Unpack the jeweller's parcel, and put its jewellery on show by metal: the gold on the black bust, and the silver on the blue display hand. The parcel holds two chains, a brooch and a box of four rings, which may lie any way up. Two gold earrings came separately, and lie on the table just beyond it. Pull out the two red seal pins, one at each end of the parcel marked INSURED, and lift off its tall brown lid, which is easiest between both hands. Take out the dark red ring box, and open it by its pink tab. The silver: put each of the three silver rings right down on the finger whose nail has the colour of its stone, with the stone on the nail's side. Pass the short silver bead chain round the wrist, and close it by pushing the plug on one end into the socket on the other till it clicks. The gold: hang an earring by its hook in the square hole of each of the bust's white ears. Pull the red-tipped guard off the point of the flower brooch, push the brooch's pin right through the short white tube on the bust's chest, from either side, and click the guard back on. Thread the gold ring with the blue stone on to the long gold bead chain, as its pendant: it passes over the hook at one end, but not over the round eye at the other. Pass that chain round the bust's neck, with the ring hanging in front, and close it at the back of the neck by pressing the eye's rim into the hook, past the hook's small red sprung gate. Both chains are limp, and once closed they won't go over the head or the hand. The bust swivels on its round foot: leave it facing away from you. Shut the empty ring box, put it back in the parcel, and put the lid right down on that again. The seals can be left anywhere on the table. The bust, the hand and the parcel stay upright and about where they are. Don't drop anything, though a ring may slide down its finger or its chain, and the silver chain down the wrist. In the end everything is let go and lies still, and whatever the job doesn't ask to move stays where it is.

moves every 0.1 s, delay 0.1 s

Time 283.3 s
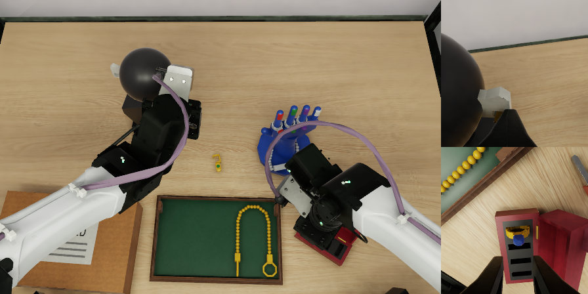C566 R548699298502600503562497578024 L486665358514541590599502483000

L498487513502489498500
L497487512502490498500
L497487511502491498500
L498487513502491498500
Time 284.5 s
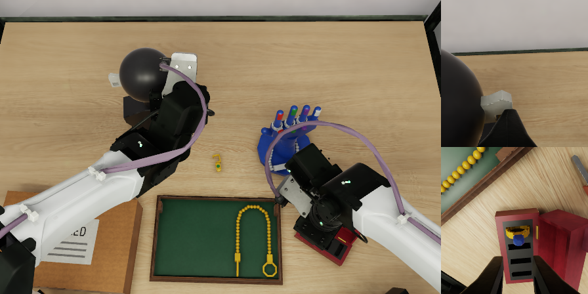C566 R548699298502600503562497578024 L486664363504540592600502495000

L499492503
L498498501
hold
L499502499
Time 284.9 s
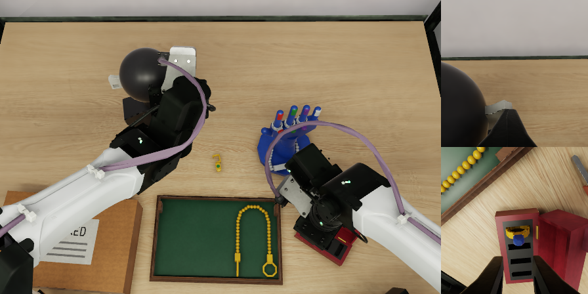C566 R548699298502600503562497578024 L486661364502538592600501497000

L500502499
L500502499
L500502499
L501502499
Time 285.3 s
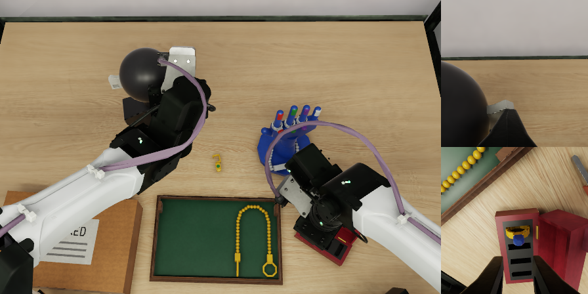C566 R548699298502600503562497578024 L486661364501538592600501498000

L501502500
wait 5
L502499485
L504496471501501500500
L507502461495500499514
L509505455489499498507
L506510466483497497508
L502518477478495498500
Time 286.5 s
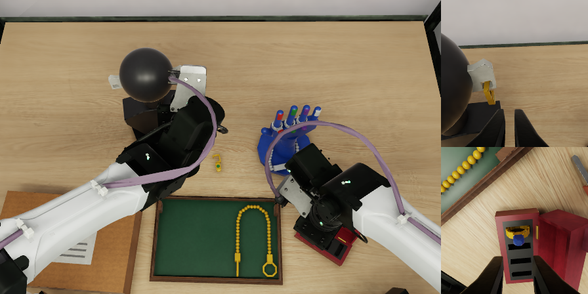C566 R548699298502600503562497578024 L492665352504546589600501494006

L500523485475495498509
L503534485471496498507
L504544482468498500510
L503546481467498500506
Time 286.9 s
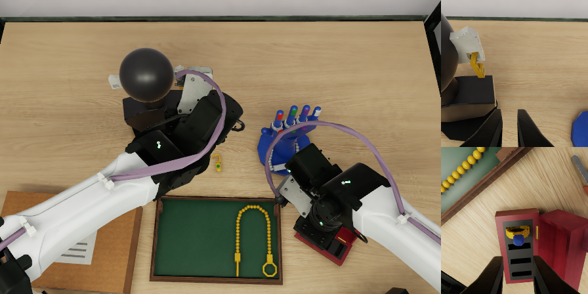C566 R548699298502600503562497578024 L494670350502564577600498498016

L502542481467498499508
L501539481468497498500
L501537480468497498505
L502536479468497498500
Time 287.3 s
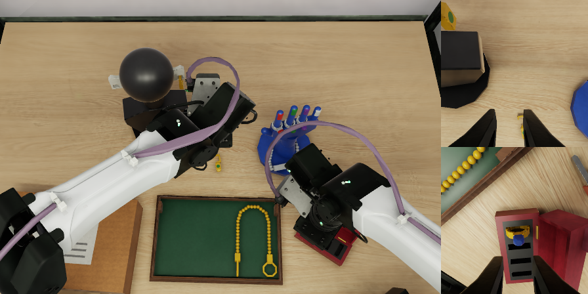C566 R548699298502600503562497578024 L497681347502583556600497501024

L503536478468497499500
L503535478467497499500
L503534477467497499500
L502533476467497498500
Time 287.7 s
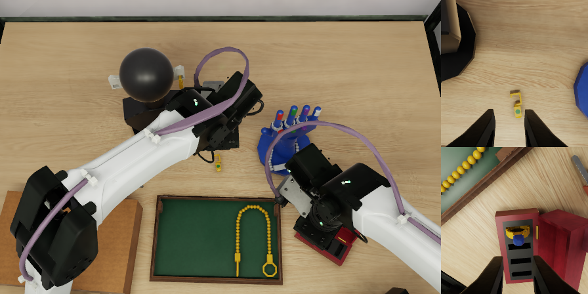C566 R548699298502600503562497578024 L501691344502595532600497503025

L498523479475498499500
L498520479476498499500
L498516480478498499500
L501514484479498498500
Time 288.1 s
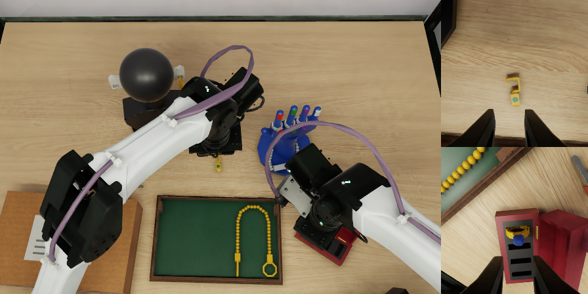C566 R548699298502600503562497578024 L502699340502599512600497505025

L498512485483498499500
L495510485484498500500
L496507485485498500500
L498505488486498499500
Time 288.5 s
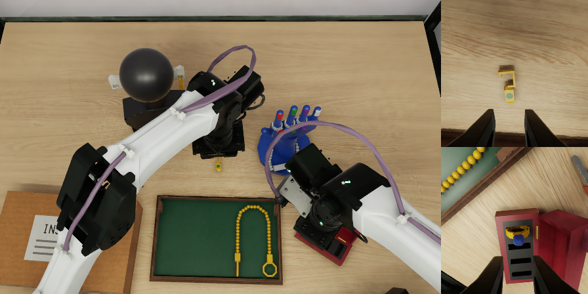C566 R548699298502600503562497578024 L504703338503600500600497507025

L497507488486498500500
L495508488486498500500
L495508487486498500500
L495505488488499500500
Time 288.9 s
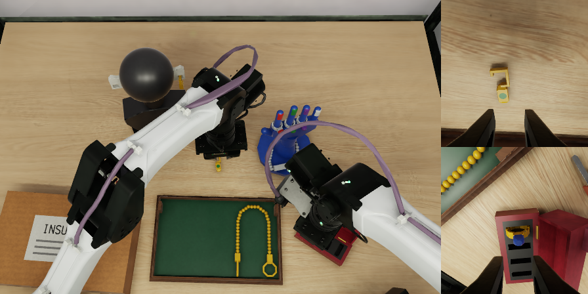C566 R548699298502600503562497578024 L505706338504600493600497508025

L495502489490499500500
L494499491492499500500
L494497492493499500500
L494497493494499500500
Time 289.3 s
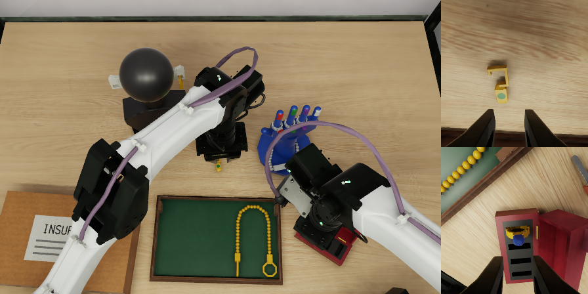C566 R548699298502600503562497578024 L505707337504599489600497508025

L494498493494499500500
L494499494495499500500
L496500495497500500500
L498500497
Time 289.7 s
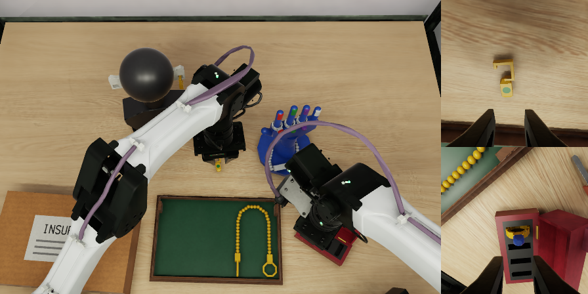C566 R548699298502600503562497578024 L504706336504599485599497510025

L500500498
L500501498
hold
hold
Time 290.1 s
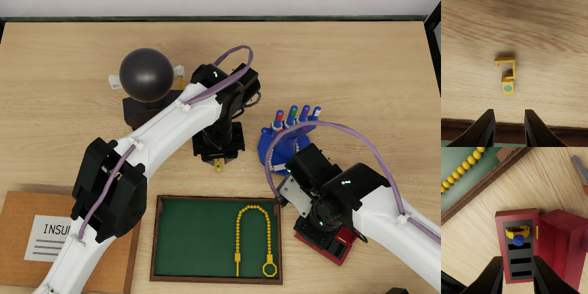C566 R548699298502600503562497578024 L504706336505599484599497510025

hold
hold
hold
L501498501
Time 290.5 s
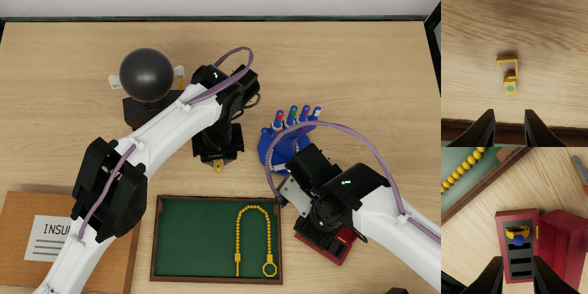C566 R548699298502600503562497578024 L503707335504599484600498510025

L501498501
L502498501
L501504502500496500500
L501508503500493500500
L501510503500492500500
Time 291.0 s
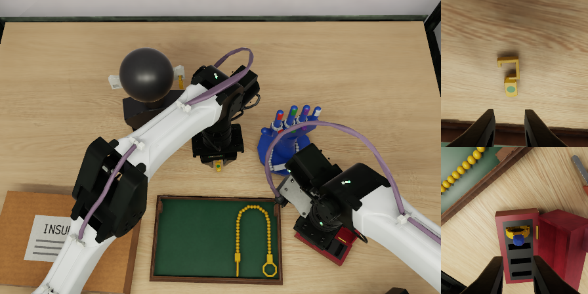C566 R548699298502600503562497578024 L503708335504599484599498510025

L500512503499493501500
L500511503499494501500
L500511503499495501500
L500514503499495501500
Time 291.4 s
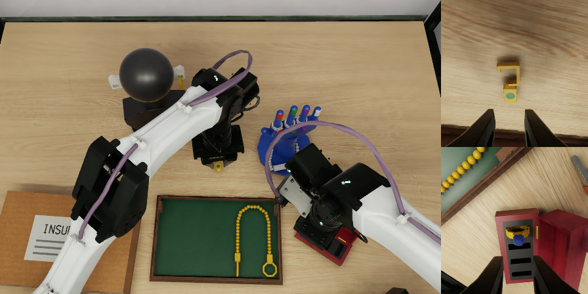C566 R548699298502600503562497578024 L503709335504599484599498513025

L499517502498496502500
L499520501497496502500
L498518500497496502500
L498514501498497502500
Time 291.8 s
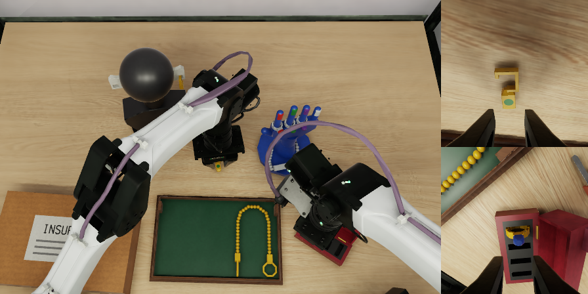C566 R548699298502600503562497578024 L504711336504599484599498514025

L498509501498497501500
L498508501498497501500
L498508501498497501500
L498508501498497501500
L499507501498497501500
